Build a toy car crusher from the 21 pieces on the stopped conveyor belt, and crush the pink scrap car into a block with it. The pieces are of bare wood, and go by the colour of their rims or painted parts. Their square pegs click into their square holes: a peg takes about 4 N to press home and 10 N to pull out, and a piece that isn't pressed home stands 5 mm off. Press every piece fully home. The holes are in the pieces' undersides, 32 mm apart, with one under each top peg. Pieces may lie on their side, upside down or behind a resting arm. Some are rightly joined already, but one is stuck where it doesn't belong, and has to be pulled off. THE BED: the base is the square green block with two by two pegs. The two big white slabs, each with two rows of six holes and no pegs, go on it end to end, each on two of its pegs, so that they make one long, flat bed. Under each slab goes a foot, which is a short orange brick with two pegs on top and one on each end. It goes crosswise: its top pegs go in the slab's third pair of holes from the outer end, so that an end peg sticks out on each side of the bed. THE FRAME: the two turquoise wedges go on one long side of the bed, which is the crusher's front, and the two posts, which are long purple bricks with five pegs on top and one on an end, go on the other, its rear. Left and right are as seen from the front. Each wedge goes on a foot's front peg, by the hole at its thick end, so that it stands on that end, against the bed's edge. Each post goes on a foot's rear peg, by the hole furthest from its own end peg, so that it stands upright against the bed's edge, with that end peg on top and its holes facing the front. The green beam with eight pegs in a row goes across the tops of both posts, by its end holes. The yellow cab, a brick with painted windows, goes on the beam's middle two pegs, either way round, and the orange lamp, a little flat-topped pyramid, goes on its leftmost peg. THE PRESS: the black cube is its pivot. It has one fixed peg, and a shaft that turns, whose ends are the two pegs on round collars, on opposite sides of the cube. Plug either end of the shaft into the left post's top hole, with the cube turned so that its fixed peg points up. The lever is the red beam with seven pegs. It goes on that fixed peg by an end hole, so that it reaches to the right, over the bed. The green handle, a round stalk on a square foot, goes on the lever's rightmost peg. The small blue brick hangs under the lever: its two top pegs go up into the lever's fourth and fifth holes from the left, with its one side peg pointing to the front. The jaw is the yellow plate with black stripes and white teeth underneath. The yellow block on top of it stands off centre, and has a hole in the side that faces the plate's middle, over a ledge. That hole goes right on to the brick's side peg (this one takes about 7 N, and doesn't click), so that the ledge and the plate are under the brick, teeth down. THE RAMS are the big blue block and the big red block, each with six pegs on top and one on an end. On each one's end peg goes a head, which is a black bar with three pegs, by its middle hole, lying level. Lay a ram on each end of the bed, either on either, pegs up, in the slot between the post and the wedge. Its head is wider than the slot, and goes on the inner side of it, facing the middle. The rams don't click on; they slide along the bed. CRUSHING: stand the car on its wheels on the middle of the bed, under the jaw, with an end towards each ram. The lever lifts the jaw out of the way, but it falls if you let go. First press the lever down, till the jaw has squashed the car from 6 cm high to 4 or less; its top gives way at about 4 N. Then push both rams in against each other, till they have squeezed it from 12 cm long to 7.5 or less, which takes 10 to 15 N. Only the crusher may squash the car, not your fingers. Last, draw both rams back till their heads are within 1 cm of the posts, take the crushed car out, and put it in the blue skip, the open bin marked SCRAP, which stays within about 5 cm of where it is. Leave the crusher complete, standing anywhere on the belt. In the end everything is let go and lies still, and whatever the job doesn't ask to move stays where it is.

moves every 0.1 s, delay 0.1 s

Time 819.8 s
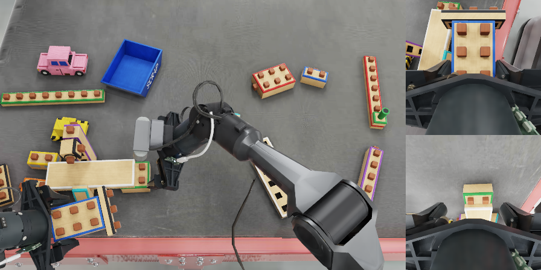C563 R477693335449586501500501400085 L441689300538587532528522406063

R488482479495494505500
R488482479495494505500
R489482480496494505500
R492481481496495504500
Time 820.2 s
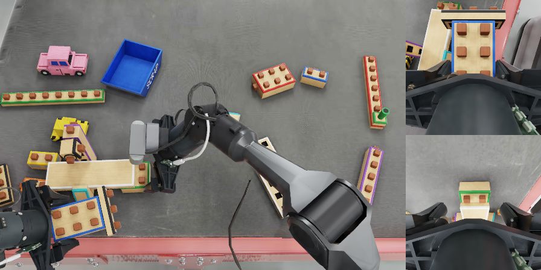C563 R475694333449586498504500400085 L441689300538587532528522406063

R494479483496497504500
R495479484495497504500
R495479484495498504500
R496480484496498504500
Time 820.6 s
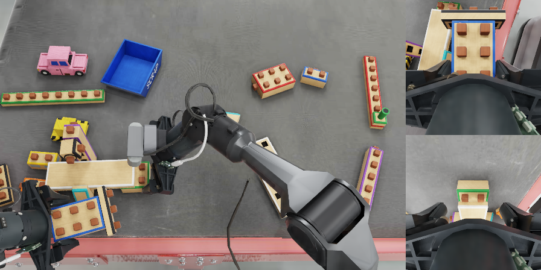C563 R474694333449586497506500400085 L441689300538587532528522406063

R496480484496498504500
R496480485496498504500
R497480485496498504500
R497480485496498504500
R497480485496498504500
R497480485496498504500
R497480485496498504500
R497481487496498504500
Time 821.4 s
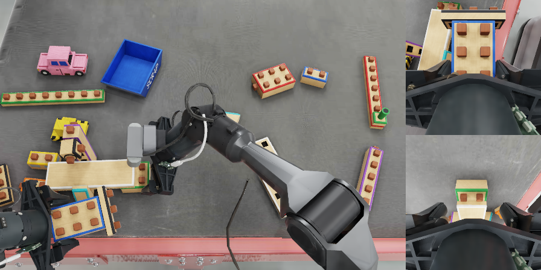C563 R474693331448585495507498400085 L441689300538587532528522406063

R497485491498499503500
R498491494
R499494497
R499495497
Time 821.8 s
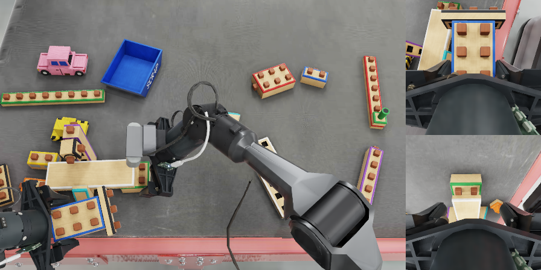C563 R473690329447584494507497400085 L441689300538587532528522406063

R499495498
R499495498
R500496498
R499495498
R499495498
R500496498
R499495498
R499495498
R499496498
R500500501
R501504503500500499500
R501507505
R501508507500501498500
R502510508
R502510509501501498500
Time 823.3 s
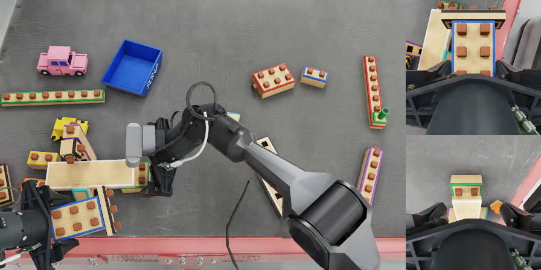C563 R473692330447585493508497400085 L441689300538587532528522406063

R503510509502501498500
R503509509502501498500
R503506508
R502504506
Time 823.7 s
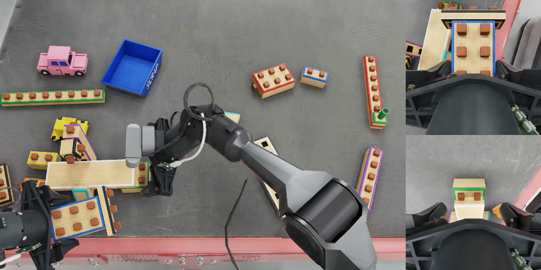C563 R473694331449586494507498400085 L441689300538587532528522406063

R502502506
R502502505
R502502505
R502502505
R502502505
R502502505
R502502505
R502501504
R501501503
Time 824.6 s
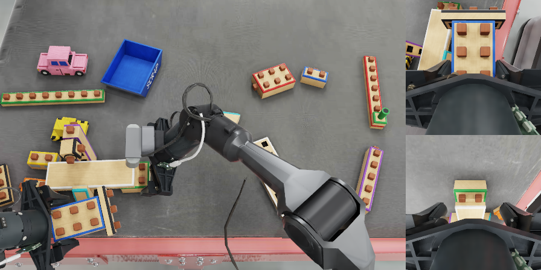C563 R473695331449586495507498400085 L441689300538587532528522406063

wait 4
R501506501
R501513502500501499500
R499522502
R498527500
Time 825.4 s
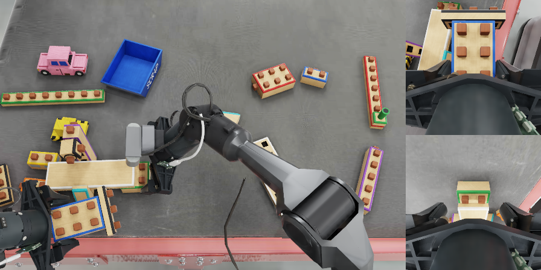C563 R473697333449586496506499400085 L441689300538587532528522406063

R498522498
R496518497
R495514497
R494513496
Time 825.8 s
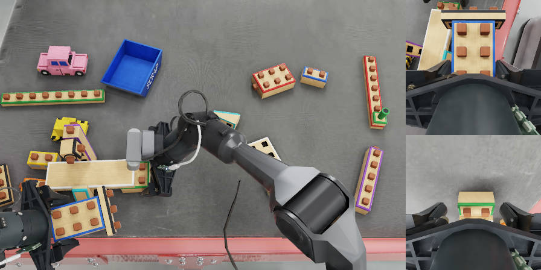C563 R473704334450587497506500400085 L441689300538587532528522406063

R496510495
R495509494
R494508493
R493508493
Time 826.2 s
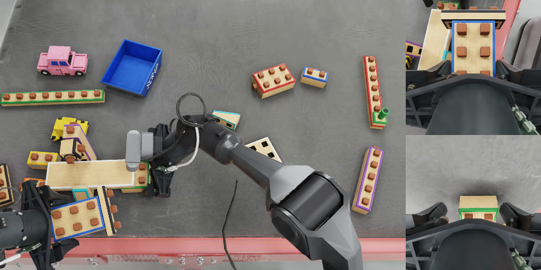C563 R472707335450587497505500400085 L441689300538587532528522406063

R494506493
R494505493
R494505494
R495504494
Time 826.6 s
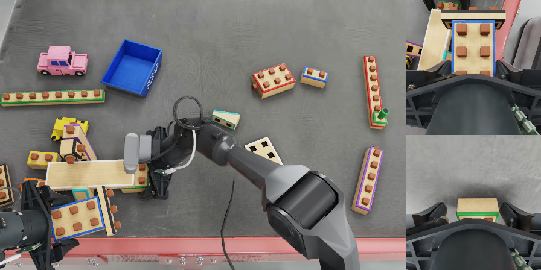C563 R471709334451587497505499400085 L441689300538587532528522406063

R496502494
R497500494
R497499494
R497499494
R497499494
R497499494
R497499494
R498499495
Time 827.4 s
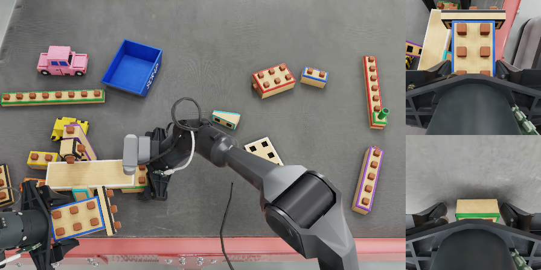C563 R470710334450587497505499400085 L441689300538587532528522406063

R499500496
R500500497
hold
hold
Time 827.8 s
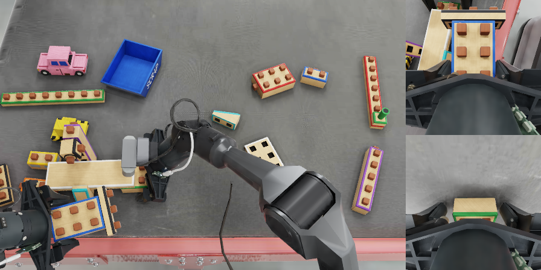C563 R470710333450587496506498400085 L441689300538587532528522406063

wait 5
R500499500501500500460
R500500500501500500460
R500500501500500500460
R500500501500500500460
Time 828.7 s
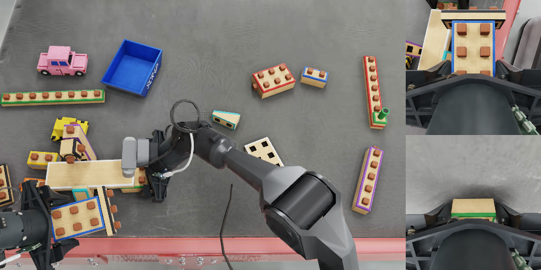C563 R470710333450587496506499400063 L441689300538587532528522406063

R500500501500500499460
R500500501500500500460
R510503501500500498490
R520506502500499496490
R527507502500499497490
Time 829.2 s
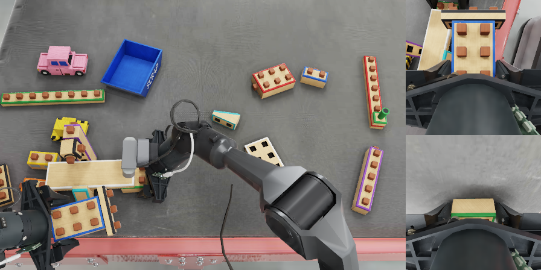C563 R470710333450587496506499400063 L441689300538587532528522406063

R532507501499499497490
R535507502499500497490
R535508502499500497490
R536508502
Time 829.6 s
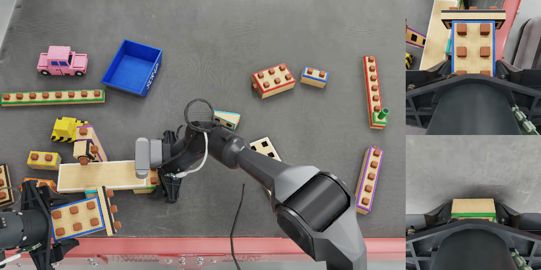C563 R478710332451587495507499400063 L441689300538587532528522406063

R536509502498501498490
R536509502498501497490
R535509501498501497490
R535509500498501497490
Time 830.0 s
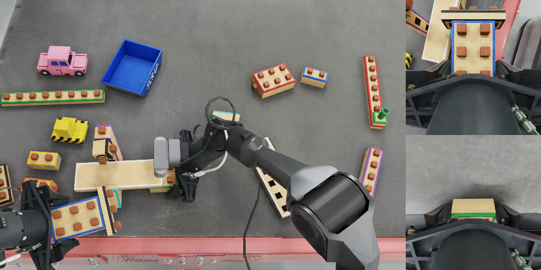C563 R487710333451587496507499400063 L441689300538587532528522406063

R536510500498501498490
R534510500497501498490
R531510500497500498490
R524509500497500498490
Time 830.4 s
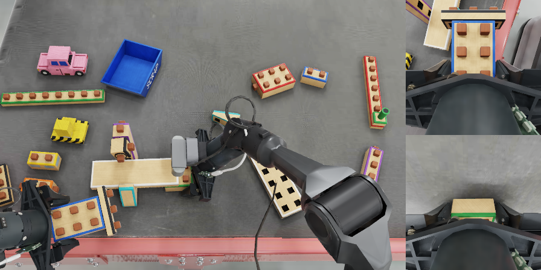C563 R496710334451587496505499400063 L441689300538587532528522406063

R521509499497500497490
R520509498497500497490
R518509497497500497490
R518509497497499497490
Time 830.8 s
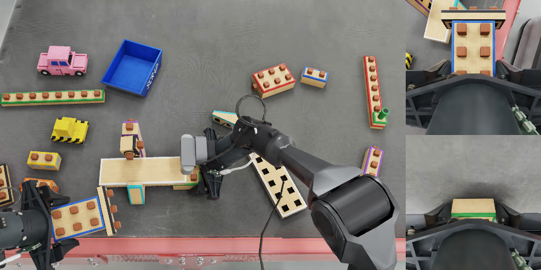C563 R499710335451587497504499400063 L441689300538587532528522406063

R517509497497499498490
R515509497497499498490
R512509497497499498490
R507508495497499499490
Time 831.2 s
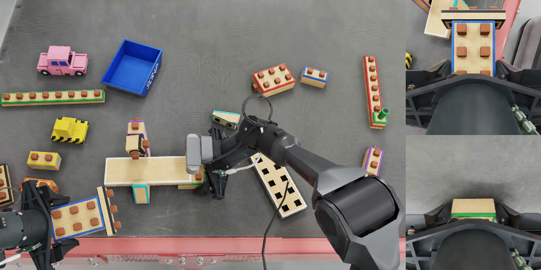C563 R502710335451587497504499400063 L441689300538587532528522406063

R503506495496499499490
R502506495496499500490
R502506495496499500490
R503506495496499499490
R503506495496499499490
R503506495496499499490
R503506495496499499490
R503506495496499499490
R503506495496499499490
R502506495496499499490
R502506495496499500490
R502505495497499500490
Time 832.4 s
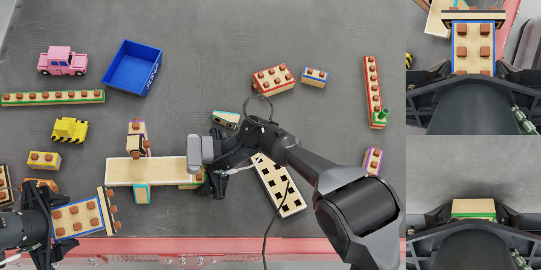C563 R502710335451587497504498400063 L441689300538587532528522406063

R502505496
R502505496
R502505496
R501505495497499499490
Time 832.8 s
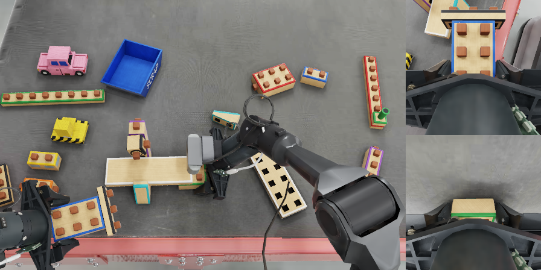C563 R502710335451587496504498400063 L441689300538587532528522406063

R501505495497500499490
R501505495497500499490
R502505496
R502505496
R502505496
R502506496497499499522
R502506496497499499522
R501505496497499499517
R501505498
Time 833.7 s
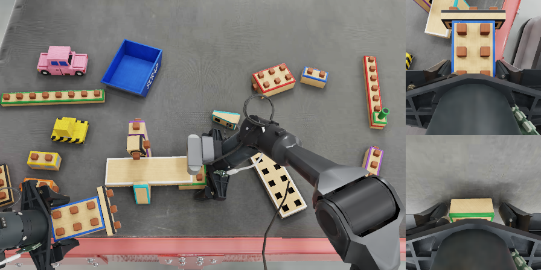C563 R502710334451587495505497400083 L441689300538587532528522406063

R501506499
R501506499
R501505499
R502506499
R502506499
R501505499
R501506499
R501506499
R502506499
R501505499
R501506499
R504498499499500500500 L501499496502500500490
R507490500 L502497492504500501490
R512478500 L504497490505501501490
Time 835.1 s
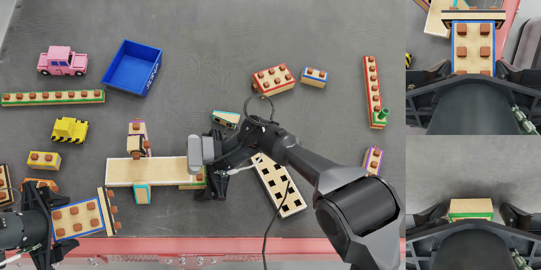C563 R502710334451587494505496400083 L441690299538587532528522406063

R516466501501500500500 L505494490507501501490
R523470504501507499500 L506494489508502501490
R529479506499515497500 L507494488509503501490
R533488506498520496500 L510494490508504501490
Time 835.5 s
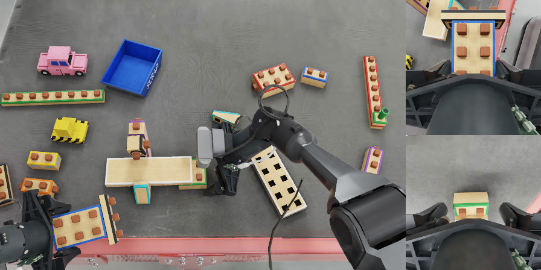C563 R508701335451587496501496400083 L443689295537585536526528408063

R535492504497522496500 L512495493507505500490
R536493504498522497500 L515495496505507500490
R535492506499523497500 L516496499504507499490
R535492506499523497500 L516497508501506499490
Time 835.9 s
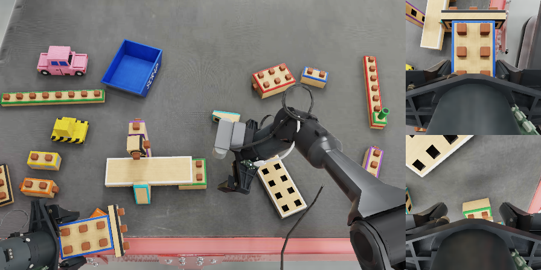C563 R519697335455589504478493403083 L448688292540584537518533407063

R535492507500523498500 L515499515498505499490
R535492507501523498500 L515502522495504499490
R535491508502523498500 L515502526495504500490
R535490508503524498500 L516501530496503500490
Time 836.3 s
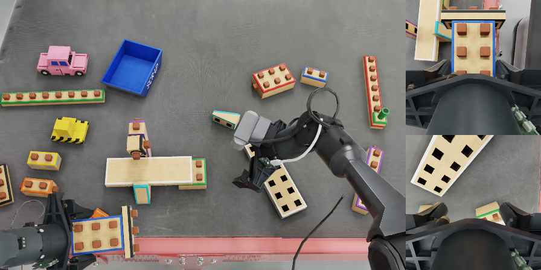C563 R530693336459590513455492411083 L453689294544585528510527404063

R535490508503524498500 L516499534496503500490
R535490508504524499500 L515497536498502500490
R535490508504523499500 L515496536499502500490
R535488509505523499500 L515496535
